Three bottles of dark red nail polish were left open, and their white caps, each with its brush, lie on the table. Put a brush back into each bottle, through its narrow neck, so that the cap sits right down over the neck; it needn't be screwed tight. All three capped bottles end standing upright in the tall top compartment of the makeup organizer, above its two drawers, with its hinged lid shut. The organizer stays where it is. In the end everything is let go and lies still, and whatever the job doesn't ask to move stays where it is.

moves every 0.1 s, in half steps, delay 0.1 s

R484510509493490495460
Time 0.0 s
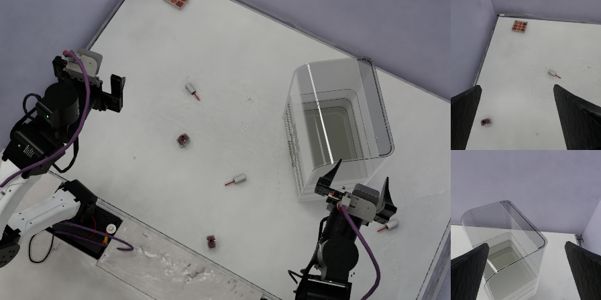C571 R566751325540489591591494460087 L437772387530524592594506468087

R469522518484482488460
R445538532472466479467
R425550541463454473493
R415558545459446466500
R410556540460442463500
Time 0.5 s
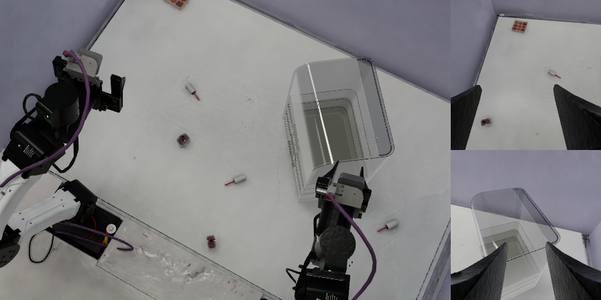C571 R556761332519506598596478482043 L437772387530524592594506468087

R408550532462440462500
R407550531465440463500
R408550525466438464500
R409552522467438463500
R414558522466436464500
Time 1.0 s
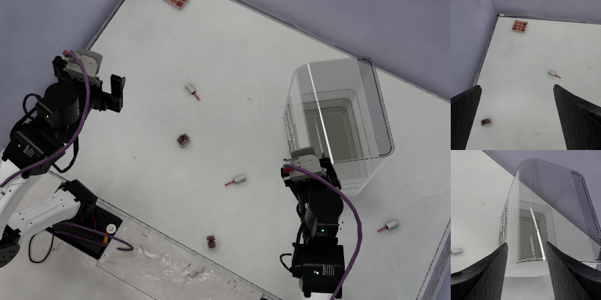C571 R542774340491529595590462520043 L437772387530524592594506468086

R413564520467436466500
R416572518467434466500
R419578516468434468500
R426586515468432468500
R433592516469432470500
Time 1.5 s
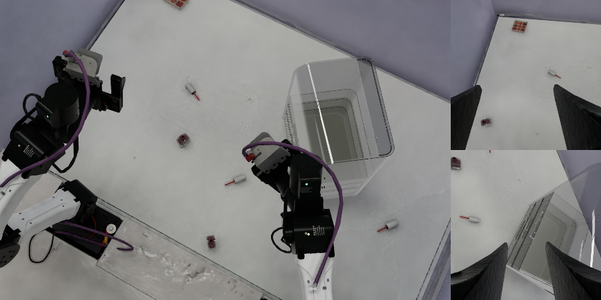C571 R528791346467556576567458561043 L437772387530524592594506468086

R439600514468432472500
R442606512467432475500
R446610510468430477500
R447612508468430477500
R452616505467428480500
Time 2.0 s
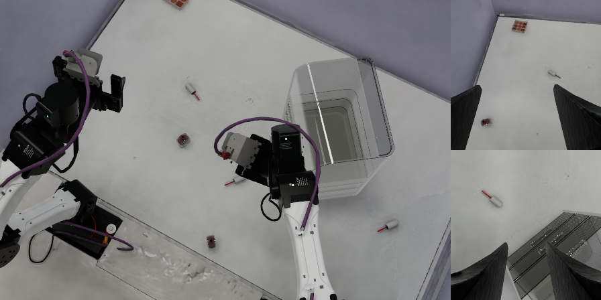C571 R519816350456579543532469590043 L437772387530524592594506468086

R454618504467428482500
R458622499466428485500
R460628495466428485500
R463616489468432488500
R469602486470438492500
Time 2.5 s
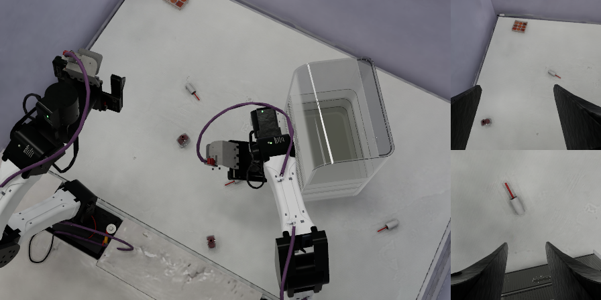C571 R513844353458591505491491599043 L437772387530524592594506468086

R477572483477450497500
R483548482483462498500
R488518479488474500500
R490498483494484501500
R493490483494490501500
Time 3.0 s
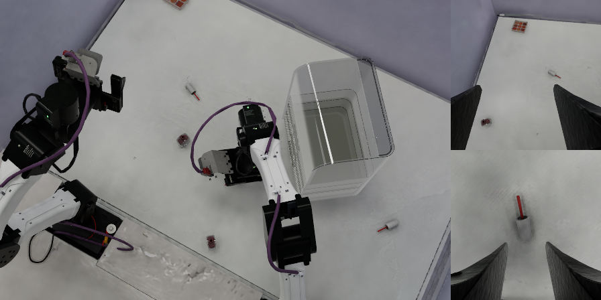C571 R510856353461591488471500596043 L437772387530524592594506468086

R495490484494494501500
R495490484494494501500
R496490486494496501500
R495492487494496501500
R494494490
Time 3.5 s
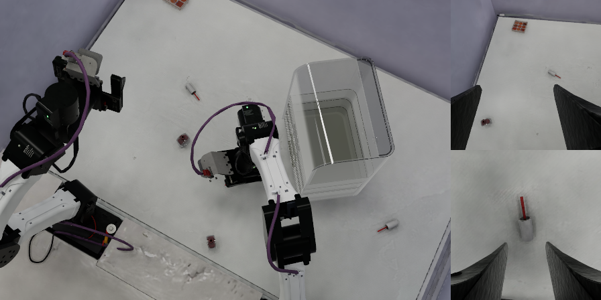C571 R510855352462591487468501595043 L437772387530524592594506468086

R495498491
R497502495
R499502498
R498502501
hold
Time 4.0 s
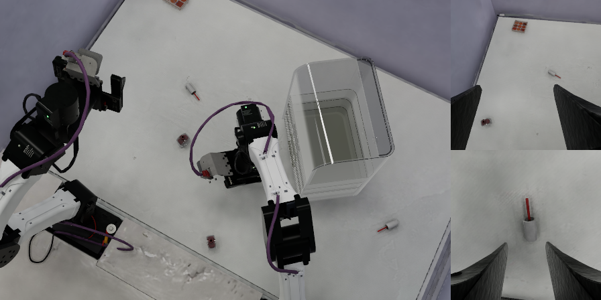C571 R510855351462591485467502594043 L437772387530524592594506468086

hold
hold
hold
hold
hold
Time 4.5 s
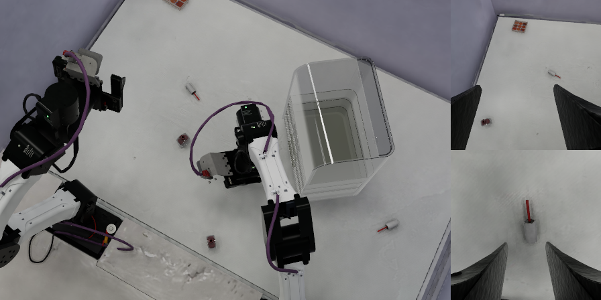C571 R509855351461591484467502594043 L437772387530524592594506468086

hold
R497516502503494501500
R495528503503488501500
R493536504500484500500
R496534500500486500500
R495530499500488500500
R494520501503490501500
R496520500503492501500
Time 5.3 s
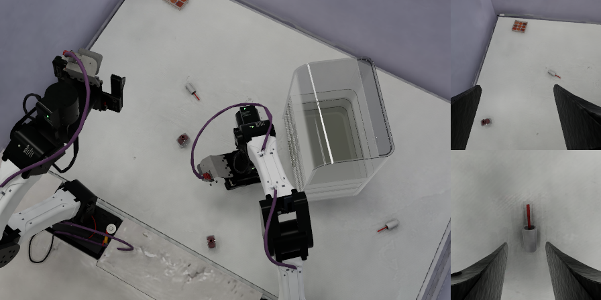C571 R509859351462590481461503592043 L437772387530524592594506468086

R496526498502494499500
R497530495
R498530492499494498500
R498526492
R500520493
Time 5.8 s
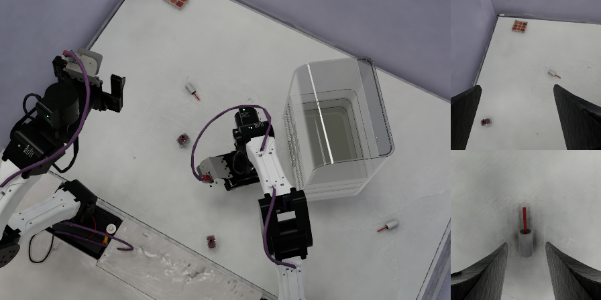C571 R509862352462591481459501591043 L437772387530524592594506468086

R500516493
R500512493
R500512493
R500512493
R500510493
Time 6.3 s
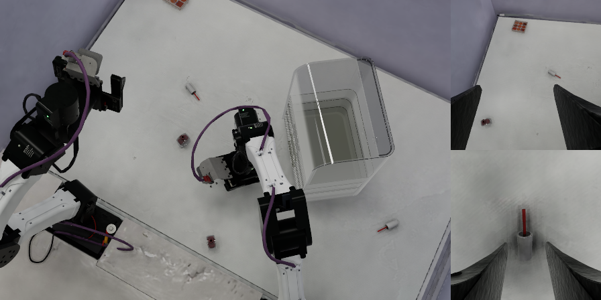C571 R508863352462591481458501591042 L437772387530524592594506468086

R500508493
R502504496
R503502498
hold
hold
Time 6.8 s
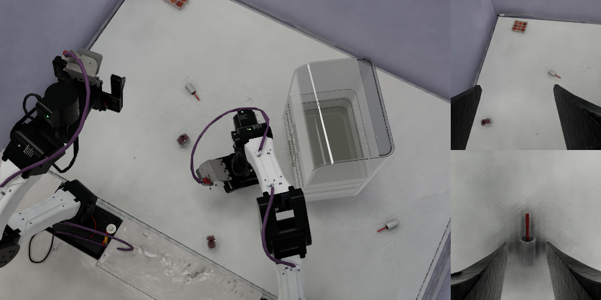C571 R508864351462590480458502591042 L437772387530524592594506468086

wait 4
R503500501502500499460
R503500501502500499460
R503500498499502498472
R504500495499502498485
R502500496497502499485
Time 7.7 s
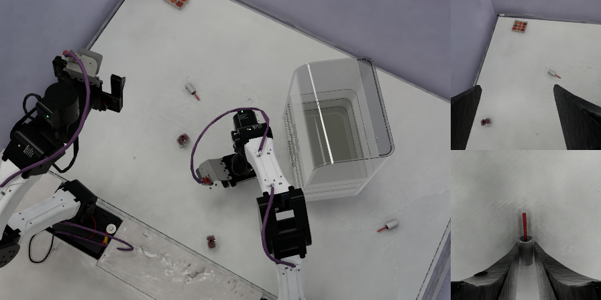C571 R508864352462591482457500590016 L437772387530524592594506468086

R502500496499502498485
R502500496
R502500496
R502500496
R502500496
R502500496
R502500496
R502500496
R502500496
R502500496
hold
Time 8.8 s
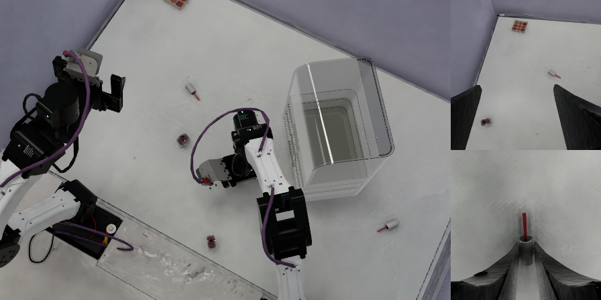C571 R508864352462591482458501591016 L437772387530524592594506468086

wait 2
R501476497
R502452499
R492432502497510499490
R479412516503520501490
R462412531508536502490
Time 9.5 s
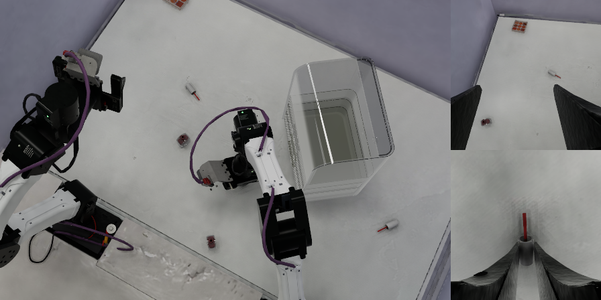C571 R510861349466591478462508592016 L437772387530524592594506468086

R450422533510548501490
R441434534512562500490
R436442541514570501490
R432446551518578503490
R432450558521580504490
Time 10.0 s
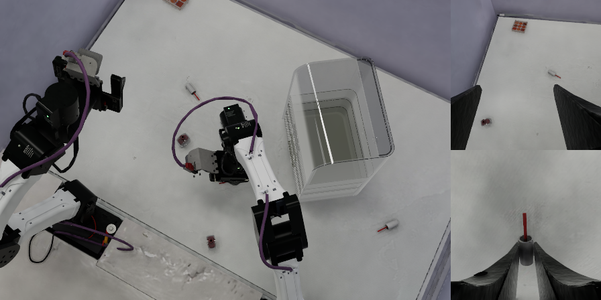C571 R503856349468594486495513599016 L437772387530524592594506468086

R432454558521582504490
R432456553521584504490
R431456552522584506490
R431456552523584508490
R432456551524584509490
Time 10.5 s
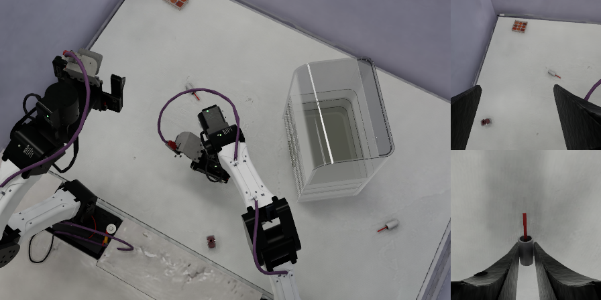C571 R495855351475597502542509590016 L437772387530524592594506468086

R432456551527584510490
R431458549528584512490
R431460549529582511490
R432462546530582513490
R435466544530584513490
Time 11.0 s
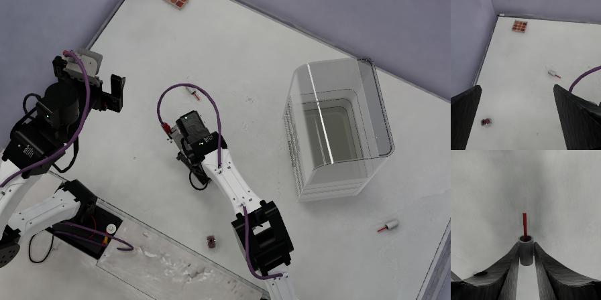C571 R487855352485597518579501561016 L437772387530524592594506468086

R435468544530584513490
R436474541530584513490
R439484542530576515490
R443496545530568515490
R452514549527552515490
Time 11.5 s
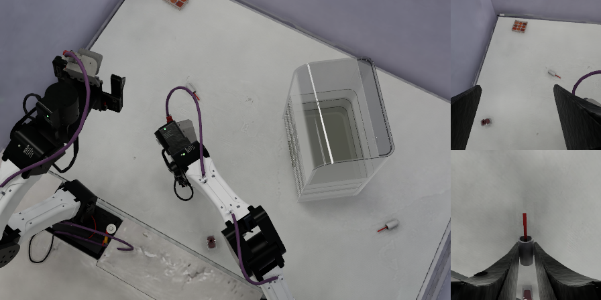C571 R480856351500595531598495517016 L437772387530524592594506468086

R458528547524540514490
R466536545520524511490
R470538540518514511490
R470530540518506511490
R470518540518502511490
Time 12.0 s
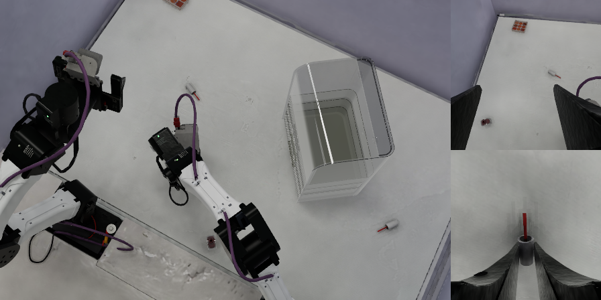C571 R479864352505594533600494502016 L437772387530524592594506468086

R467504540518500511490
R467498540518498511490
R470498536515498510490
R473498534515498510490
R472498532515498510490
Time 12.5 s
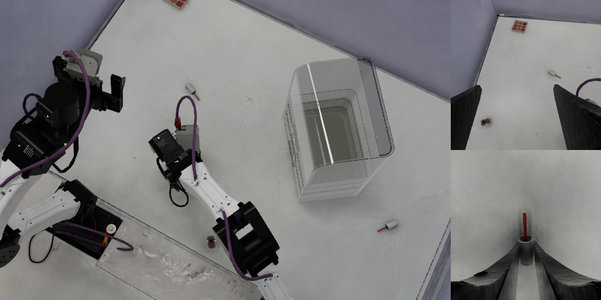C571 R478864353504594535600495501016 L437772387530524592594506468086

R472498532514498508490
R475498528512498509490
R481498523508498507490
R485498518507498505490
R490498510
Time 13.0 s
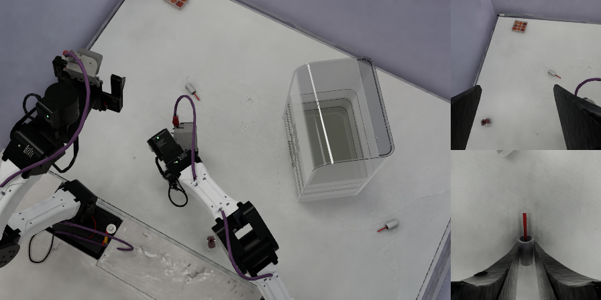C571 R476864356501592540600499501016 L437772387530524592594506468086

R494498506
hold
hold
hold
hold
R500498500499498498527 L500500500500500500460
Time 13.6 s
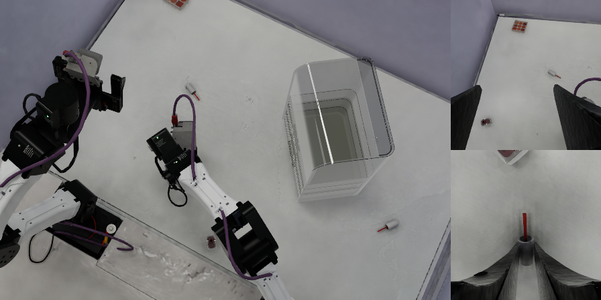C571 R475864357500591541600499502016 L437772387530524592594506468086

R502498499497498499527 L500500500500500500460
R502498499497498499525 L500500500500500500467
R504498495 L500500500500500500494
R506498494
R506498494
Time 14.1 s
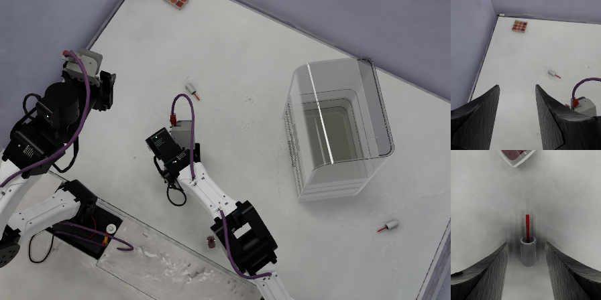C571 R474864357500591541600499503041 L437772387530524592594506468042

R504498495
R504498495
R502498496
hold
R501476497
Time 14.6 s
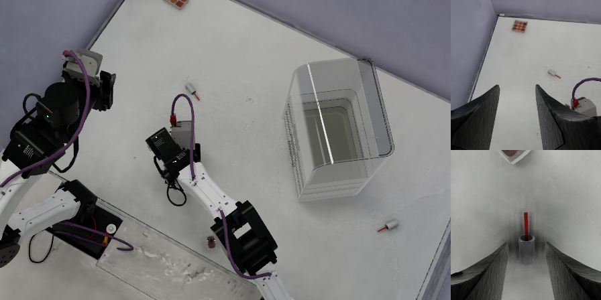C571 R475864356500592540600498503041 L437772387530524592594506468042

R499452498
R522428478499508503500 L516530495493496500500
R542408460500514504500 L533560493483492498500
R575404426496522505500 L558608480472484500500
R598402406495530507500 L566640478465474499500
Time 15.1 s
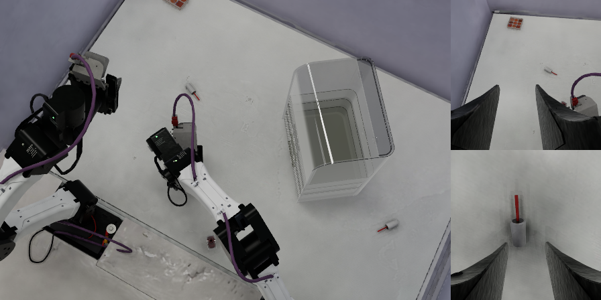C571 R479858350503594535600496502041 L443778385532529590594504465042

R616416396493536508500 L565656469469466502500
R623434390493538508500 L554656466473458502500
R622452383492540507500 L548646459483456498500
R620460380492540507500 L546638455488456495500
R617464382492540507500 L539638452493456495500
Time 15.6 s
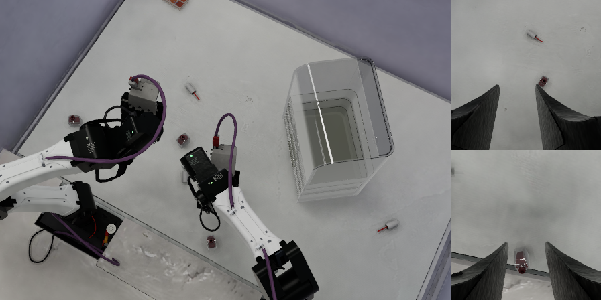C571 R505845325508596527598497481041 L463814374518552584597506475042

R618468381495540507500 L537634451496456493500
R625474389495542507500 L532634447499460491500
R632482392492542507500 L530636444502462492500
R637490414492544507500 L519622450506466490500
R638500427491542508500 L513604455508468491500
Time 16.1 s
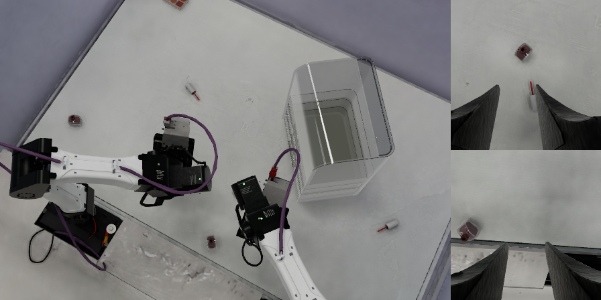C571 R528839308510597523590501457041 L472840362505557582599507489042

R639506452488538507500 L502572471510474490500
R638508471486532508500 L496546481511478491500
R641512500487526510500 L491514496510484494500
R644514518488520511500 L489496504510490497500
R650512540493514511500 L487486510510494501500
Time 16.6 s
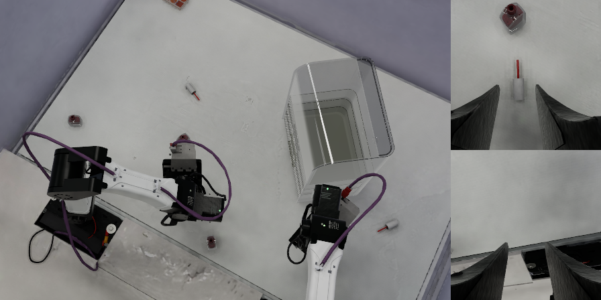C571 R560841302509599507570499429041 L475853356498557582600501502042

R656512553498512508500 L487482510509498504500
R660518560503510505500 L487482510510500506500
R662524564505510504500 L487482510510500506500
R659532568504510502500 L489484509508500507500
R656536574504512502500 L492486507507500505500
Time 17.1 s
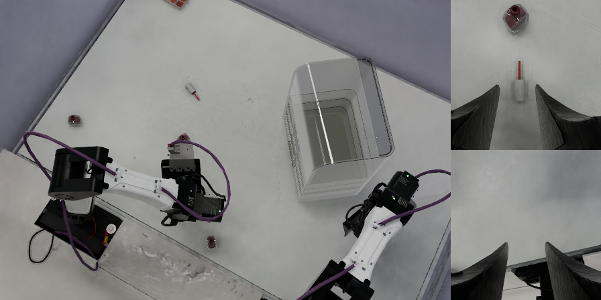C571 R588845311503600501562499422041 L473853357497555583600501503042

R636538572503510501500 L496488505
R616538565503510501500 L501492502
R580530546502510499500 L503496501
R553524532500508500500 L504498500
R526510513500506500500
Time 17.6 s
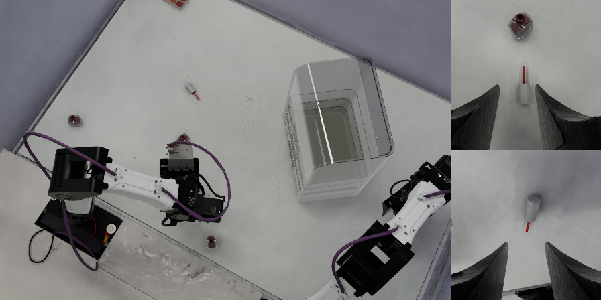C571 R609854323503600501558499419041 L473851357496553585600503502042

R515502505
R508498498
R508496498
R508496498
R509496499502506499500
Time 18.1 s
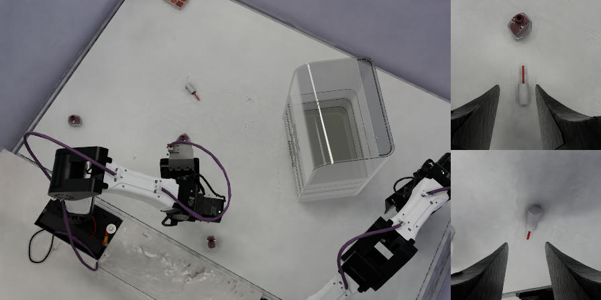C571 R610854324502600500558499419041 L473851357496553585600503502042

R508498498
R506498499
hold
hold
hold
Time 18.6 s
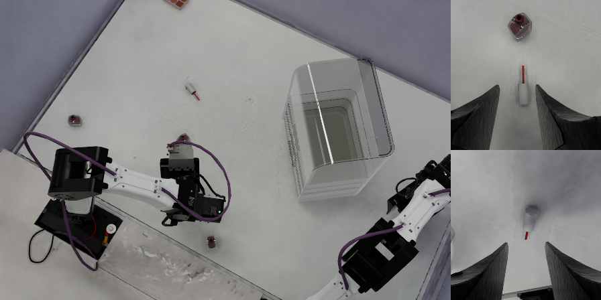C571 R611854324503600501556499417041 L473851357496553585600503502042

hold
R504516500497510506500 L505526497
R506528499494518513500 L508546493
R507530496492518514500 L508548493
R499534491491516517500 L501554495
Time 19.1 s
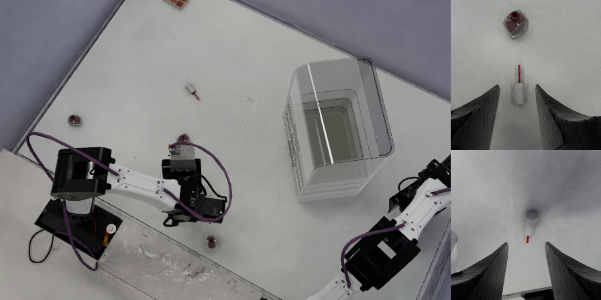C571 R613857324500600499551499414041 L475854357497553585600502502042

R494528490491514517500 L495550496
R495522496495512515500 L491550496
R495520496495510512500 L486546496
R493518495495506512500 L485534497
R491518496495504512500 L485524497
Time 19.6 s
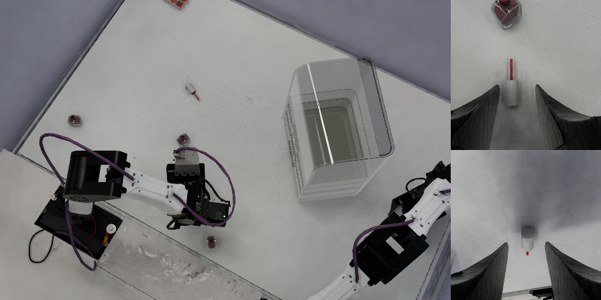C571 R614862324493600496545499411041 L477860357498553585600501502042

R492518498494502510500 L483518498
R491520496495502512500 L480516498
R492520493495502512500 L478516499
R492514493496502509500 L478516499
R493508495497500506500 L481514499
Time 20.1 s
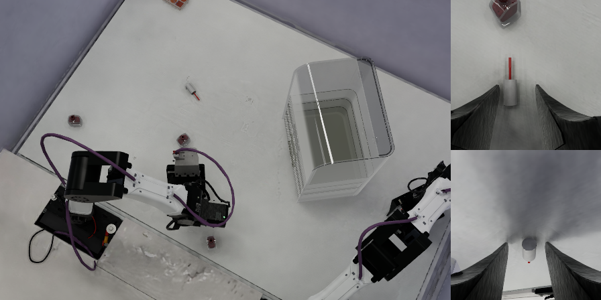C571 R614866324489599494543499410041 L475861356497553585600501502042

R493502495499500505500 L490510499
R494502497 L495506499
R493502495
R493502495
R493502495
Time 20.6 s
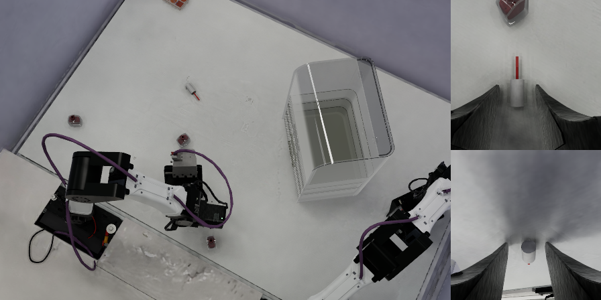C571 R613866324488599494543500410041 L474862356497553585600502502042

R495502496
R496502498
hold
hold
hold
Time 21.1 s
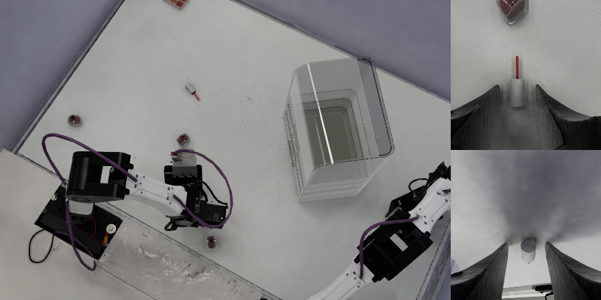C571 R613866323486599493543500410041 L474862356497553585600502502042

R500502500498500501460 L500500500500500500460
R500502500500500500460 L500500500500500500460
R500502500500500500472 L500500500500500500472
R501502502499500498485 L500500500500500500485
R501502502499500498485 L500500500500500500485
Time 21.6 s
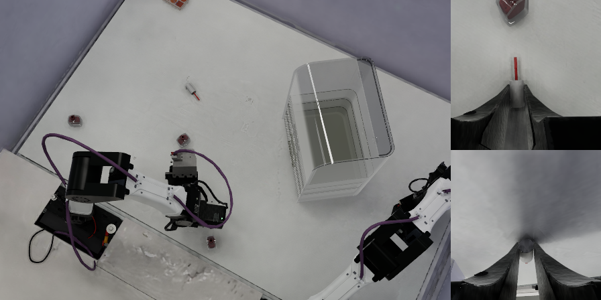C571 R612865323486599493543500410015 L474862356496553585600503502016

R500502500499500498485 L500500500500500500485
R503502501
R500500500
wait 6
R500476500 L500478500
R500452500 L502454499
R486412499510494497490 L492432502492502507490
R473376497517490493490 L490408506484504509490
R439352487531482486490 L478406515473508518490
R417328483545476478490 L462418522464514530490
R392334484557468471490 L444442530455522542490
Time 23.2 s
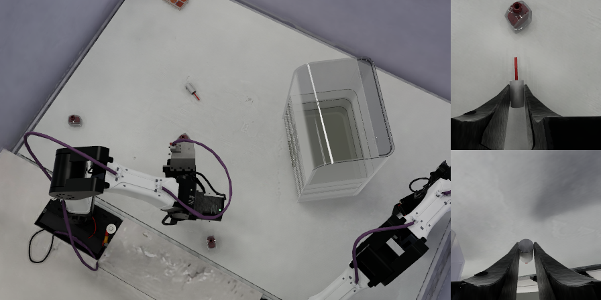C571 R603846318489599501547506412015 L470851358493563578599510500016

R382350499566464466490 L436458530448530546490
R375378512570458464490 L437464534444536546490
R372396518570458464490 L438466536442540543490
R374406529571456463490 L438466540440544539490
R373410536571456463490 L436466541439548535490
